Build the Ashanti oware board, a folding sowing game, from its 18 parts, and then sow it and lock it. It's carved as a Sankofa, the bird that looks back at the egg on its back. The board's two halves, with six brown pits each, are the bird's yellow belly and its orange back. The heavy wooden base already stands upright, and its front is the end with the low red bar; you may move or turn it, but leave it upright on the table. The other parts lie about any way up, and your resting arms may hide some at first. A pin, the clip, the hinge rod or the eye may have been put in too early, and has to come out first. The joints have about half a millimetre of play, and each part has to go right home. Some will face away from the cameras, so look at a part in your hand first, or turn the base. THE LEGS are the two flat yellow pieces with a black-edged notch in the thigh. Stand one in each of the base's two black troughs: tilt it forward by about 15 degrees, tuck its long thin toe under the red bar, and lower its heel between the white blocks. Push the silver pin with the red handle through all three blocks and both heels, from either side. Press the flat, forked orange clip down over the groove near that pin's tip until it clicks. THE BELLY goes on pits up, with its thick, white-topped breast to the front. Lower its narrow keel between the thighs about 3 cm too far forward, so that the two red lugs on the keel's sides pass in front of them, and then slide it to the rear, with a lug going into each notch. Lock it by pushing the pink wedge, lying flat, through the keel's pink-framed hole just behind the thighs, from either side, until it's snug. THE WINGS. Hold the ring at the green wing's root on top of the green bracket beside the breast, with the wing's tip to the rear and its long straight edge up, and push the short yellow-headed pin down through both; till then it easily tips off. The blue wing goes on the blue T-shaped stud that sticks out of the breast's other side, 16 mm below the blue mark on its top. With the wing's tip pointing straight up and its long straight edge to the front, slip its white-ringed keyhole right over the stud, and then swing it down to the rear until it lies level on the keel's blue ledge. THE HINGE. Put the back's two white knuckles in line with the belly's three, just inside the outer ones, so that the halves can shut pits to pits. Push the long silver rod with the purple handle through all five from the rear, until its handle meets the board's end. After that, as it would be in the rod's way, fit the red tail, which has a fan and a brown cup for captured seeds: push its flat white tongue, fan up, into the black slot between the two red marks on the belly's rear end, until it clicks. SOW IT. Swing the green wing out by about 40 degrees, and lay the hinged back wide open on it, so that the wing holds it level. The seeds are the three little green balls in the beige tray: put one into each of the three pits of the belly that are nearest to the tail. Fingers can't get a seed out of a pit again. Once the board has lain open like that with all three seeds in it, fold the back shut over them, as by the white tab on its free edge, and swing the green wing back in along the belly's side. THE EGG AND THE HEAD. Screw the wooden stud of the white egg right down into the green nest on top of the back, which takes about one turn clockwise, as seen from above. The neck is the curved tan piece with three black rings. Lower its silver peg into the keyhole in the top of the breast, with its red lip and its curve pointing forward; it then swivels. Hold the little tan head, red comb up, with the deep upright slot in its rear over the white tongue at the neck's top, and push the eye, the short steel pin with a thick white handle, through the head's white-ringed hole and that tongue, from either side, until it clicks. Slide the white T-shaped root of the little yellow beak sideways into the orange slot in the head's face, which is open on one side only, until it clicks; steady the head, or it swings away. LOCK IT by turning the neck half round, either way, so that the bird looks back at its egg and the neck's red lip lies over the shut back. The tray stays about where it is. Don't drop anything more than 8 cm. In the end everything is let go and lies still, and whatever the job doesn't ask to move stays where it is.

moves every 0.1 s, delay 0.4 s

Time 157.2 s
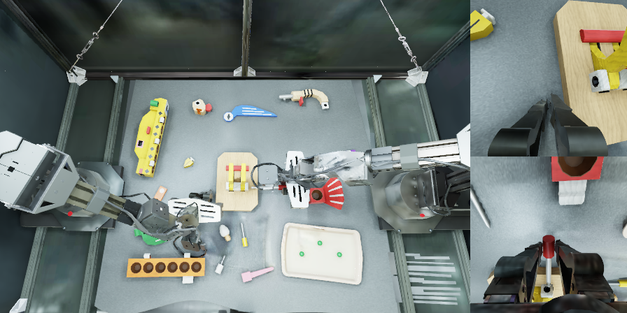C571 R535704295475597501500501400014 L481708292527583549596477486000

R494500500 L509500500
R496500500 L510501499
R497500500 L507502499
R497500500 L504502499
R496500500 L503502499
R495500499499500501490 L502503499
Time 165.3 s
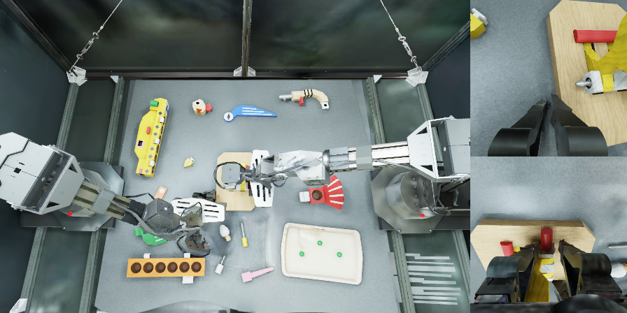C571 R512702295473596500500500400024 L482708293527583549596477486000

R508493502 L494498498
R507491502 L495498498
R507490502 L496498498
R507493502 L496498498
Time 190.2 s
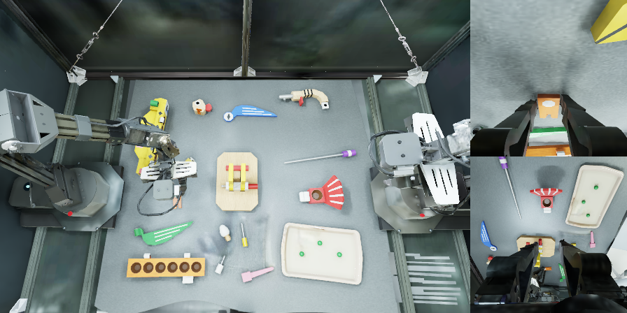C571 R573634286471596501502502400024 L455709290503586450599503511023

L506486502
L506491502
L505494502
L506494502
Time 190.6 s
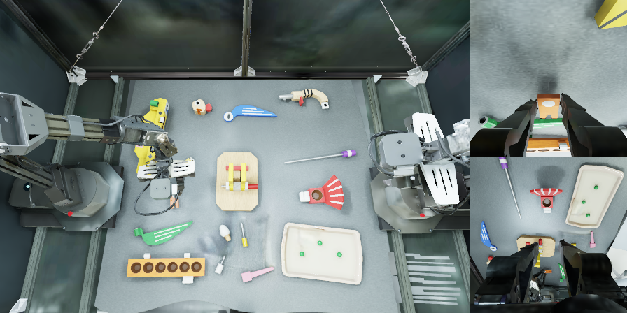C571 R573634286471596501502502400024 L454704290502586449599504511023

L506494502
L505496502
L503497501
L502498501
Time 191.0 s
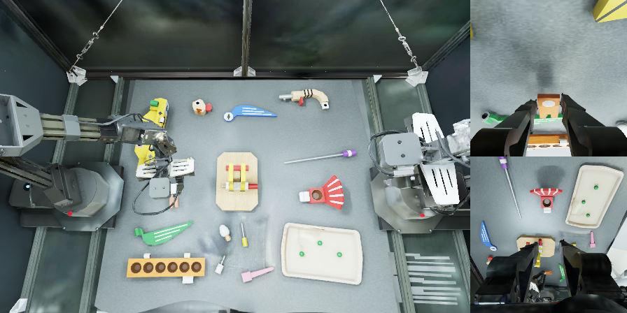C571 R573634286471596501502502400024 L455702290503586450599503510023

hold
hold
hold
hold
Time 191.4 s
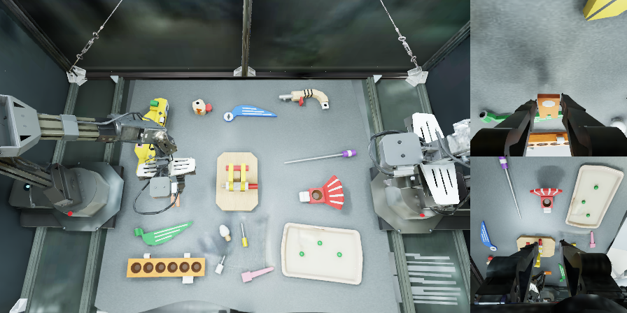C571 R573634286471596501502502400024 L456701291504586450599502511023

L498493500
L496486501
L497475498500498498490
L499469496500497497490
L504461487499494495490
L509456478499492494490
L514454466496489492490
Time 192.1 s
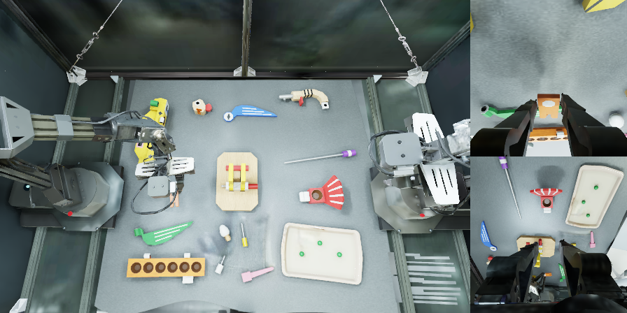C571 R573634286471596501502502400024 L455697290505586450599501512023

L516454459494488492490
L514455454490487493490
L513457452487486494490
L510460453484486496490
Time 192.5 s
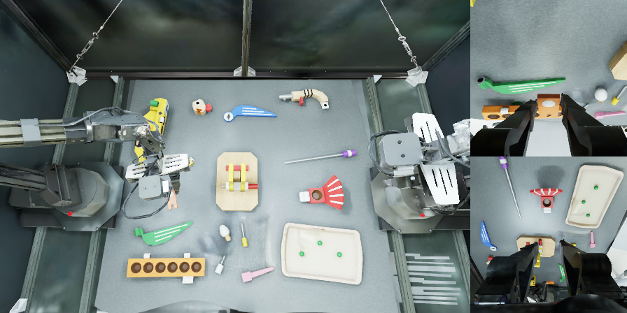C571 R573634286471596501502502400024 L458682284516585450597495523023

L508462455482487498490
L505465458481488500490
L503467460481488502490
L501471464481489504490
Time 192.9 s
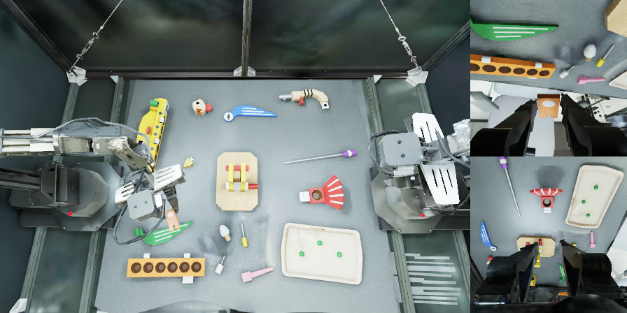C571 R573634286471596501502502400024 L462667267531576443591494541023

L500473467480489505490
L499477471480490506490
L498479472481491508490
L497483475481491510490
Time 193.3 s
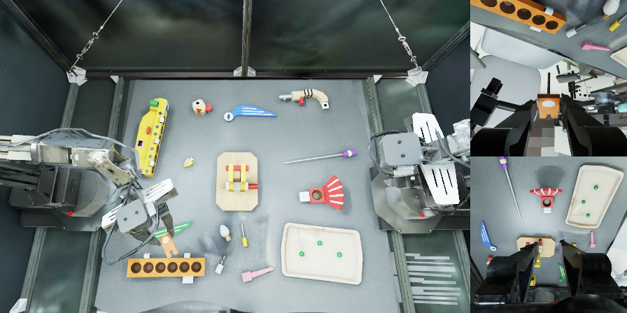C571 R573634286471596501502502400024 L462655253539562432583507555023

L497485477481491511490
L498488481482492512490
L498489482482492512490
L498490484483492513490
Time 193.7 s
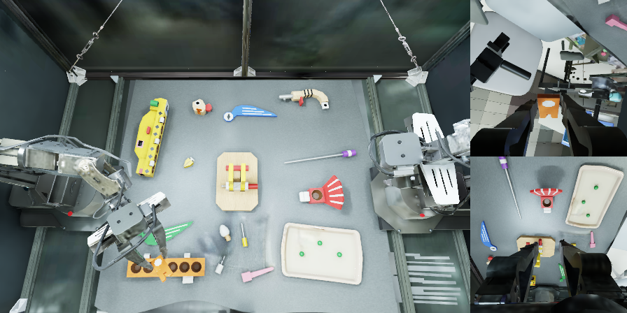C571 R573634286471596501502502400024 L462645243544548424575527560023

L499491486483492513490
L500493488483493514490
L501495490484493514490
L502497492484493515490
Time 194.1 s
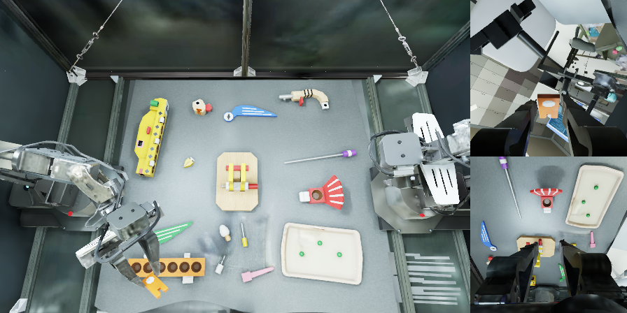C571 R573634286471596501502502400024 L460639236546536419563551558023

L503498492485493515490
L504500494485493516490
L504502495485493516490
L506504497486492517490
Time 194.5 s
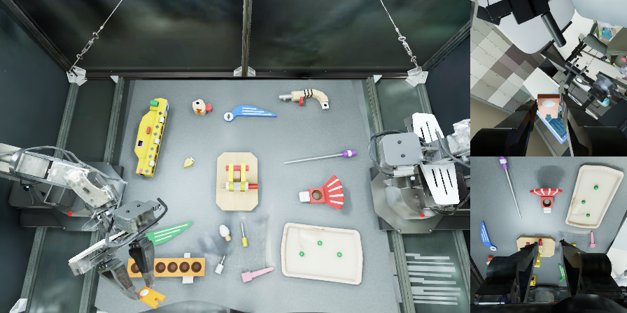C571 R573634286471596501502502400024 L460635232548525416548572550023

L507505498486492517490
L508507499486493517490
L508509500487493517490
L509511501488493516490
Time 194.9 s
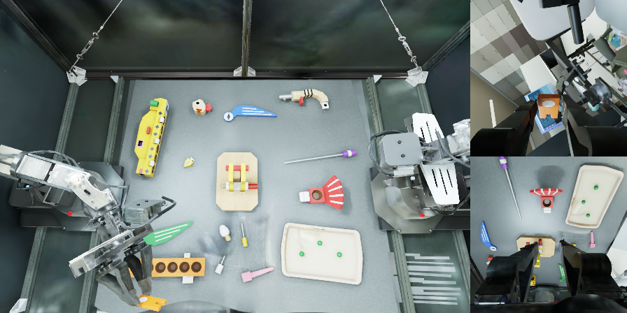C571 R573634286471596501502502400024 L461632231552517417527590535023

L509512501489493515490
L508513501492495513490
L505512500496497508490
L503510500500499504490
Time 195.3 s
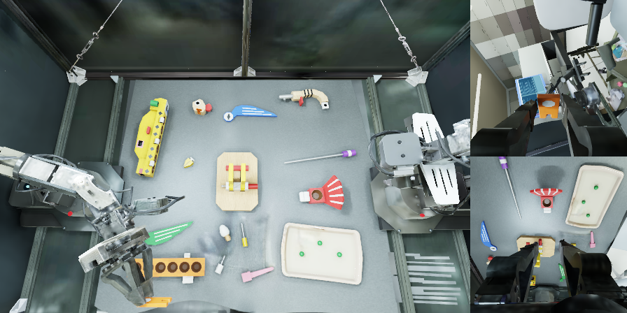C571 R573634286471596501502502400024 L463631231557512418510597521023

L502511499
L502511499
L502510500
L501510499
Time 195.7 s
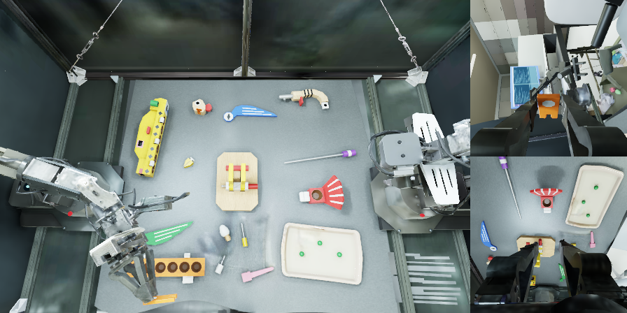C571 R573634286471596501502502400024 L465631231559510420500599513023

L500508500
L500505500
L500502499
L501502500
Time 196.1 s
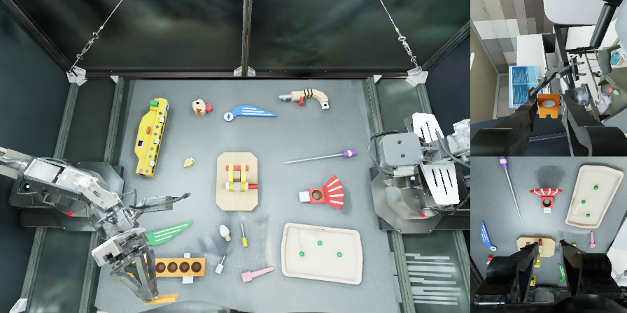C571 R573634286471596501502502400024 L465633231559511420499599513023

hold
hold
hold
hold
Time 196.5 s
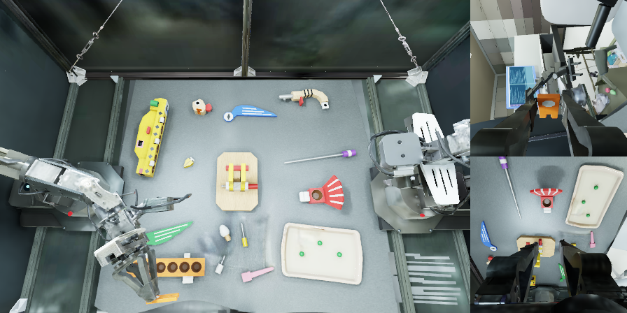C571 R573634286471596501502502400024 L465634231559513420498599514023

L503502502495497505490
L507503505490494511490
L510506507486492516490
L512507508485491517490
L513510510486490517490
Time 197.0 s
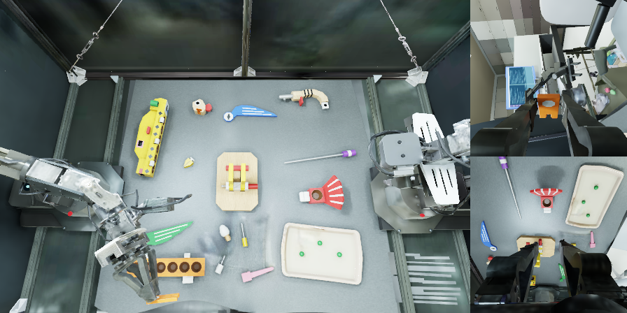C571 R573634286471596501502502400024 L466634231559512421497599513023

L513510511486490516490
L514512513486489516490
L514512514486489516490
L515515517486488517490
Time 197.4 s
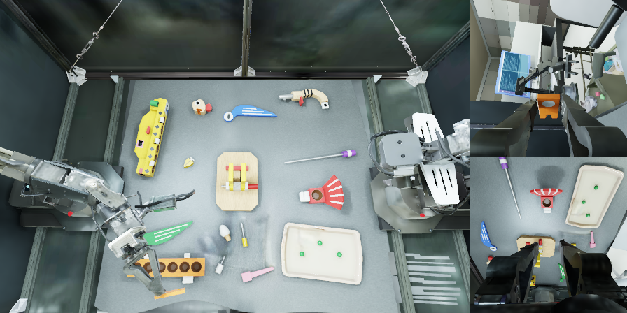C571 R573634286471596501502502400024 L469637233565511425478597495023

L515516519486488517490
L515517520486487516490
L515518520486487516490
L514519521486487516490
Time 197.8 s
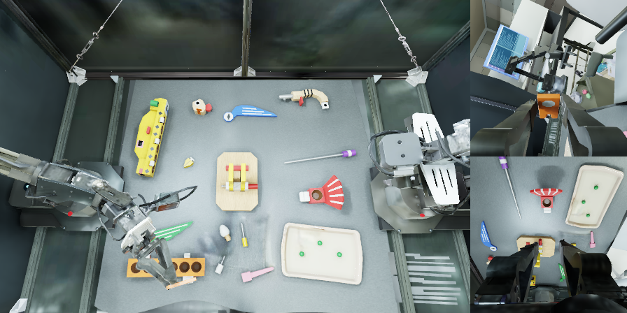C571 R573634286471596501502502400024 L473641237571512431462589477023

L513520523486487516490
L513521525486486515490
L512521526486486514490
L511524527486485515490
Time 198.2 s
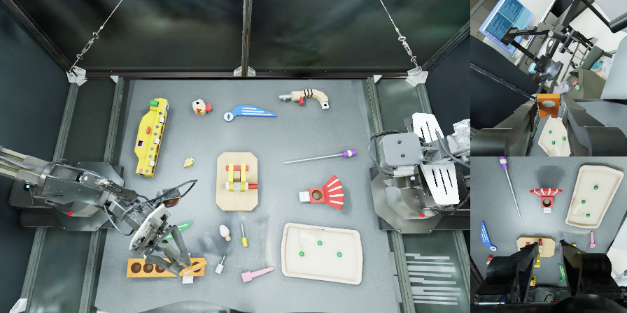C571 R573634286471596501502502400024 L478647243578516440451576457023

L511524528487485515490
L510525529487484514490
L509525531487484513490
L508526532486483513490
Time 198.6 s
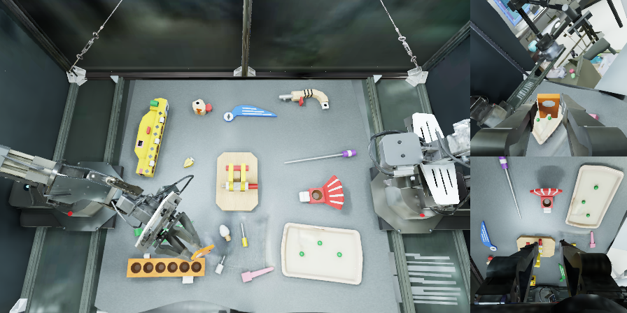C571 R573634286471596501502502400024 L482655253584522451448556436023

L507526534487483513490
L506526535487482513490
L504528536487482513490
L503527536487482511490
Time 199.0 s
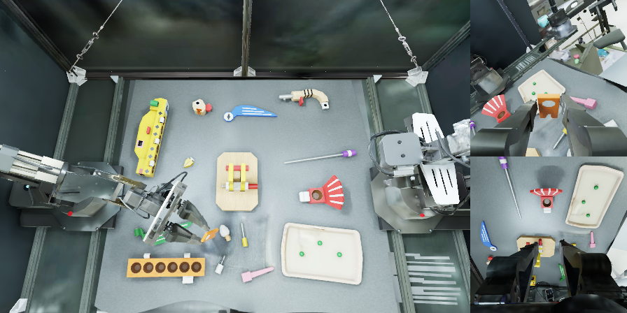C571 R573634286471596501502502400024 L485663261588529462453540422023

L502527537488482511490
L501517525491487507490
L500517525492488507490
L500519529491486507490
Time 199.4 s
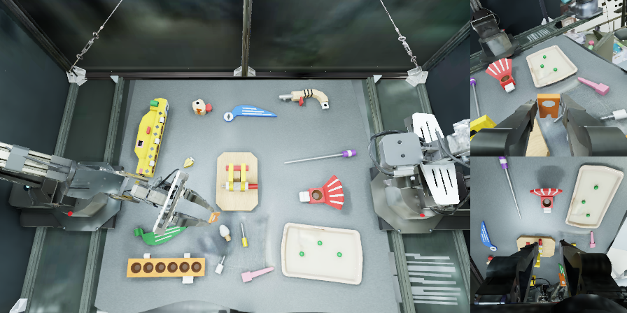C571 R573634286471596501502502400024 L487672273589537475466522409023

L501520533490484507490
L501518531491485506490
L501512521494490504490
L502508518495492503490
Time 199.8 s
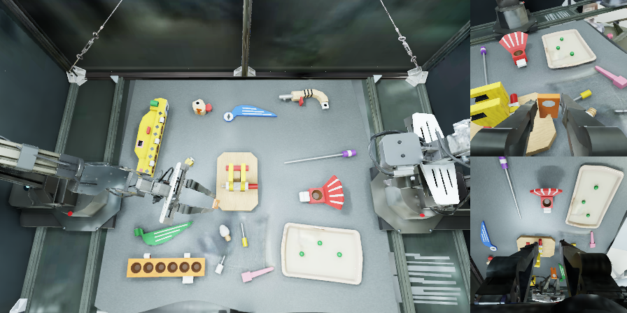C571 R573634286471596501502502400024 L487679282589543485479511403023

L504506517495492502490
L505504518495492502490
L505500512496495500490
L506500509497496500490
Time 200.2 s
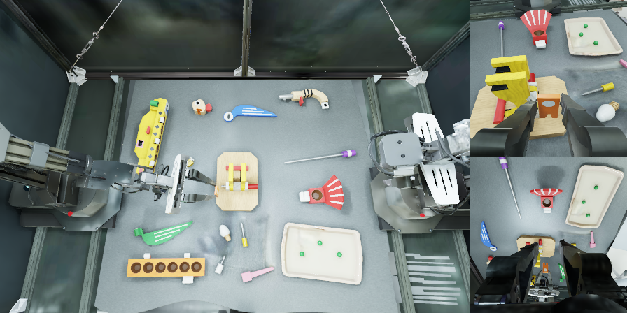C571 R573634286471596501502502400024 L487685290587549494492503400023

L507500509497497499490
L508499509497497499490
L507499508498497499490
L507500505498498499490
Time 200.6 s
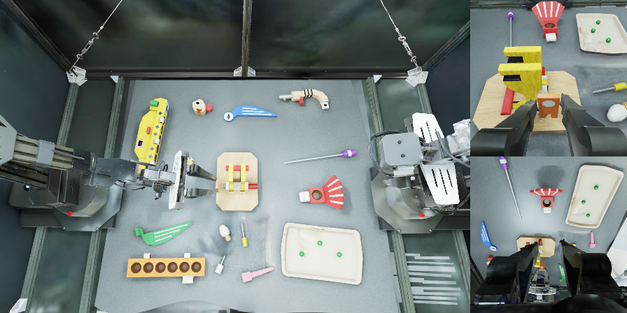C571 R573634286471596501502502400024 L488687293586551497496500400023

L506501503
L506502503
L505500503
L504498503
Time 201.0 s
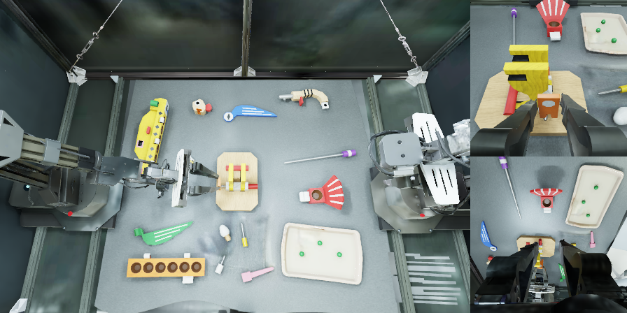C571 R573634286471596501502502400024 L489688295586551497498499400023

L503496503
L503496503
L503496503
L503496503
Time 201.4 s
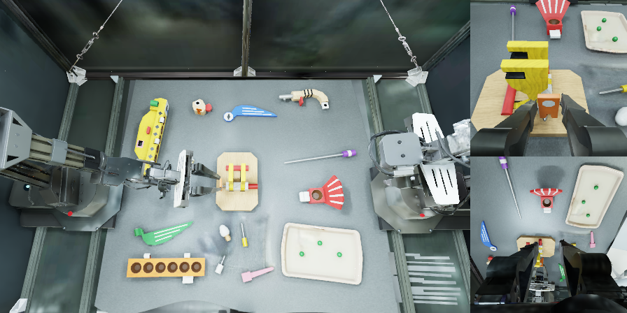C571 R573634286471596501502502400024 L490690295586551497498498400023

L502496503
L502497502
hold
hold
hold
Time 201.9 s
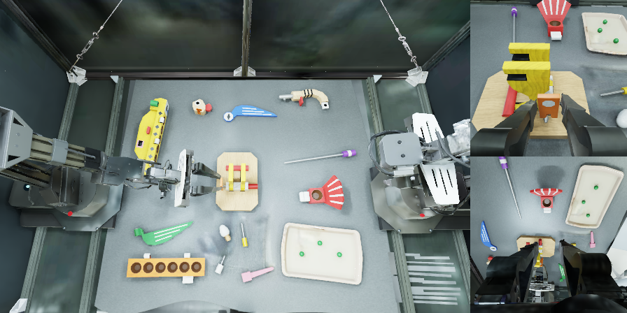C571 R573634286471596501502502400024 L491689296586550498498498400023

hold
L500503500
L500506501501499499490
L503507500
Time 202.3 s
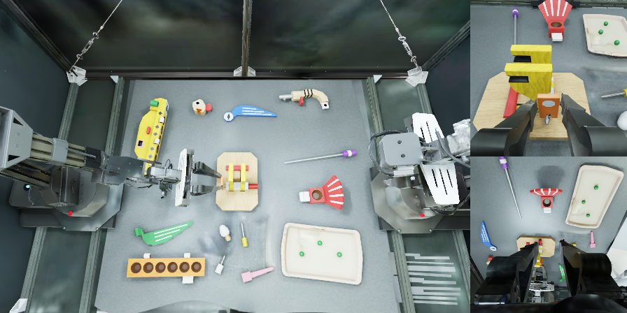C571 R573634286471596501502502400024 L491689296586550498499497400023

L504508499
L504508498
L504506497
L502507496
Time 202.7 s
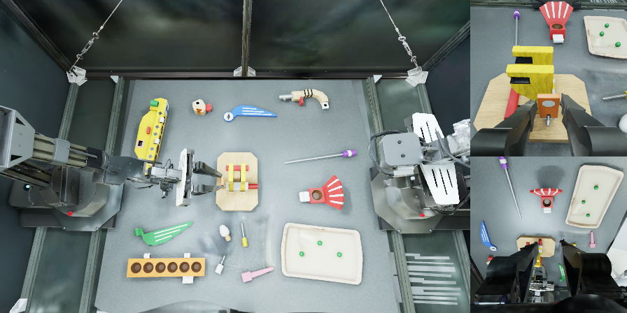C571 R573634286471596501502502400024 L492690297587549499501498400023

L501509496
L500511496
L499512496
L497514496501502503490
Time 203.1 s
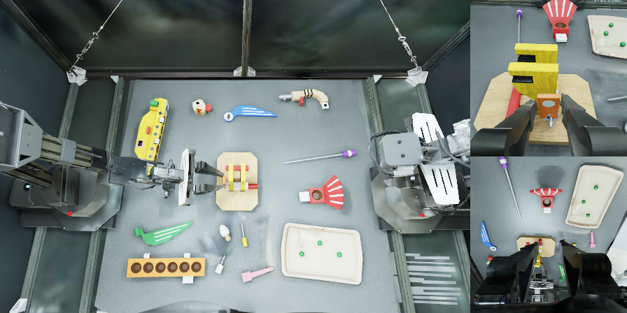C571 R573634286471596501502502400024 L493690297587549500501497400023

L497513496501502503490
L496512497500501503490
L496512497500501503490
L496510498501501503490
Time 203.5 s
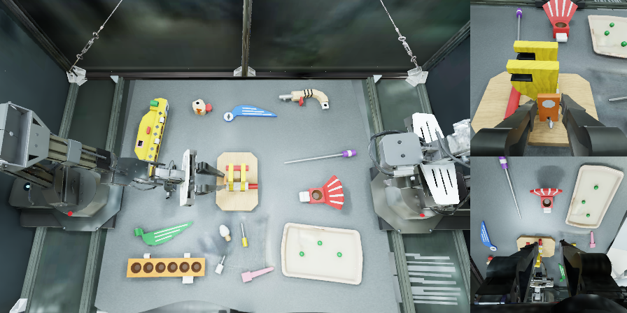C571 R573634286471596501502502400024 L493693297587548499501497400023

L495509498501501503490
L496508498
L496508498
L496508498
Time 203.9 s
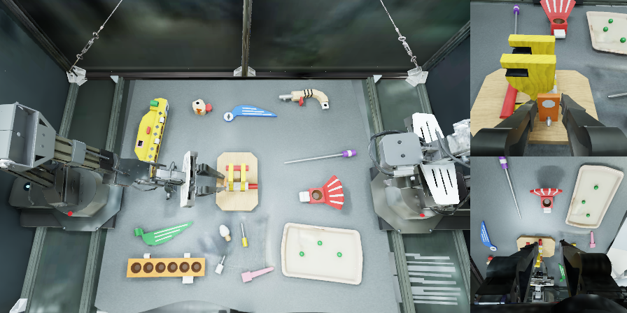C571 R573634286471596501502502400024 L493694296587549499500497400023

L496508498
L496506498
L496504499
L497503500
L498503499
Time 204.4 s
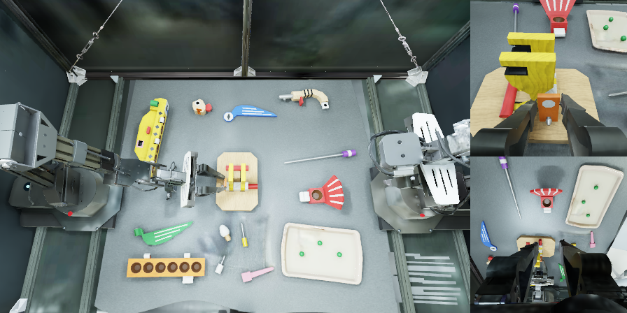C571 R573634286471596501502502400024 L493695296587549499500498400023

L498502499
L497503500
L498502500
L498502500
L498502499
L498502499
L498502500
L498502500
L498502500
L498504499
L498507500
L498506500
L499505500
L499505500
L499505500
L499505500
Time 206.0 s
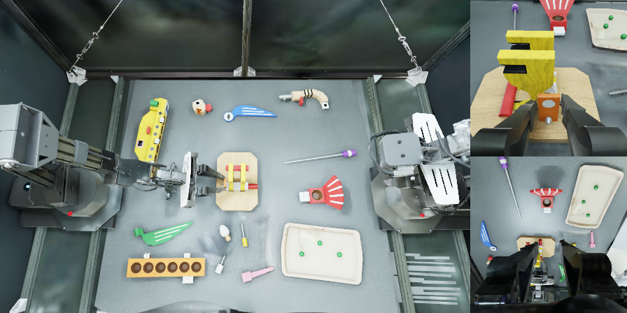C571 R573634286471596501502502400024 L493695296587549499499498400023

L499505500
L499505500
L499505500
L499505500
L499505500
L499505500
L499505500
L499505500
L498506500
L499505500
L498506500
L499503500
L500501500500500500490
L500500501500500500514
L500501501500500500511
L500500501500500500509
L505494501
L506492501500499497500
L508491501500499496500
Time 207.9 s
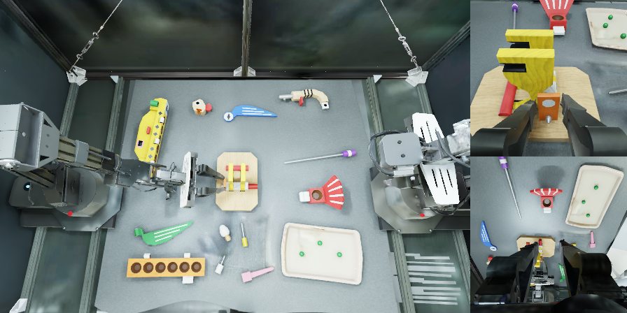C571 R573634286471596501502502400024 L491698296585552498499499400033

L503490502500499496500
L499488501500500497500
L493486501
L487487501
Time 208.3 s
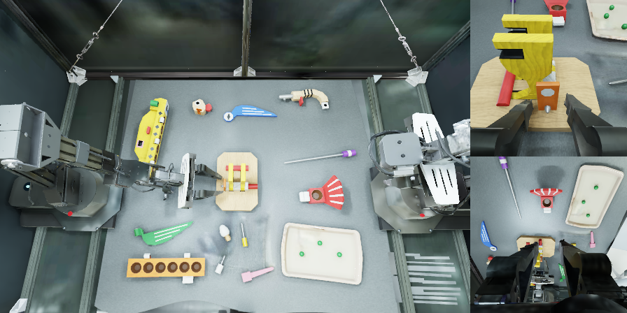C571 R573634286471596501502502400024 L491698296585552499499498400033

L484488502
L484488503
L490491503
L495495502
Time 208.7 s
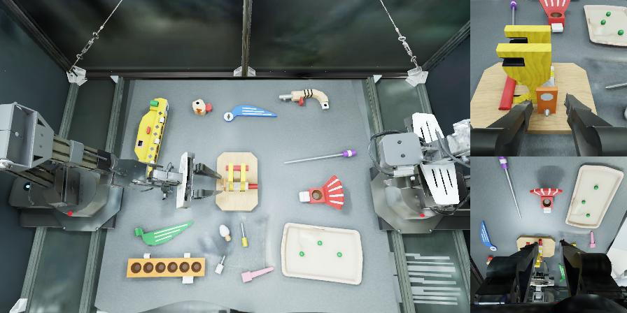C571 R573634286471596501502502400024 L488694296586550498498499400033

L499497502
L500498502
L500498502
L500498502
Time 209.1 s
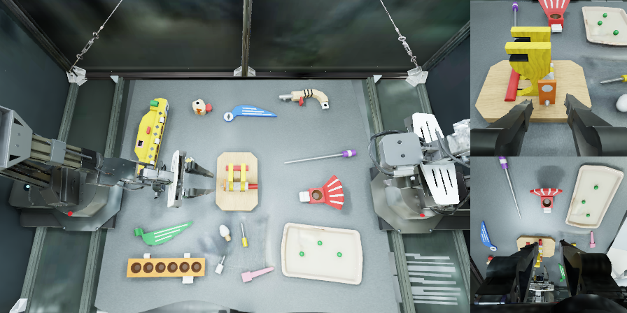C571 R573634286471596501502502400024 L485692296586550498498499400033

L501498501
hold
hold
hold
L500494499499501499500
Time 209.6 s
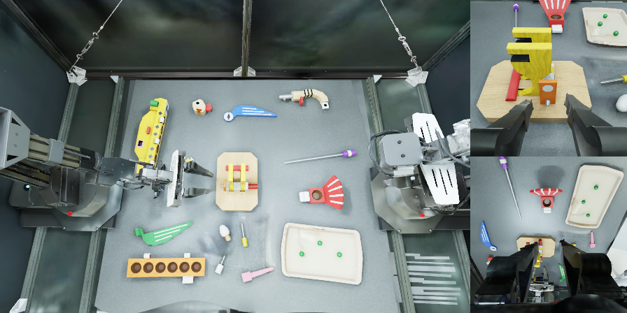C571 R573634286471596501502502400024 L485692296587550498499499400033

L501488497498502498500
R498493500500501501519 L503477498498504495500
R495487500500503500519 L505468498499506493500
R486484499499506500511 L508461500502507491500
R479486498499508499500 L510457501505507490500
R479488498499508499500 L510460502505506491500
